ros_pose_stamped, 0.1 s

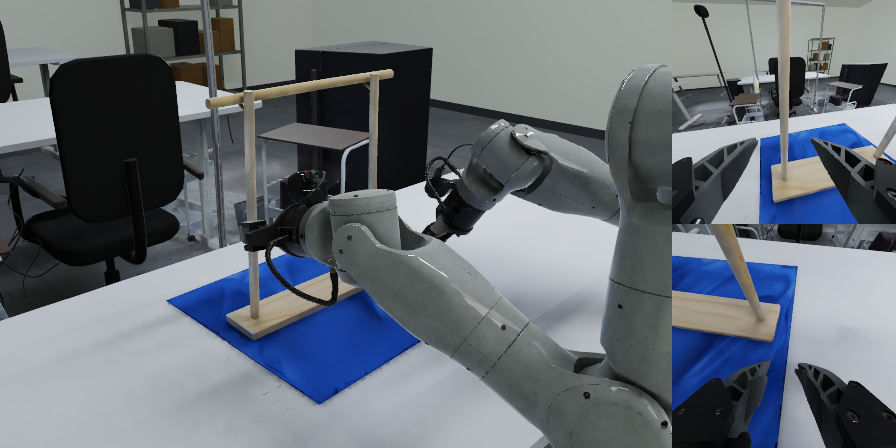R 469 -36 57, 54 8 -84, 13 -99 -1, 37. L 506 301 193, 94 -17 -30, -19 -98 -5, 68. Camera -183 811 552, 67 -63 -38, -68 -73 0
right_pose: {position: {x: 0.4687, y: -0.0357, z: 0.0567}, orientation: {x: -0.957, y: -0.062, z: -0.284, w: 0.025}}
right_gripper: {position: 0.0372}
left_pose: {position: {x: 0.5064, y: 0.3013, z: 0.1926}, orientation: {x: 0.800, y: -0.091, z: 0.592, w: 0.036}}
left_gripper: {position: 0.0678}

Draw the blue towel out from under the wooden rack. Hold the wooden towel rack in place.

right_pose: {position: {x: 0.4730, y: -0.0354, z: 0.0560}, orientation: {x: -0.957, y: -0.064, z: -0.282, w: 0.018}}
right_gripper: {position: 0.0369}
left_pose: {position: {x: 0.5064, y: 0.3015, z: 0.1922}, orientation: {x: 0.800, y: -0.091, z: 0.592, w: 0.036}}
left_gripper: {position: 0.0672}
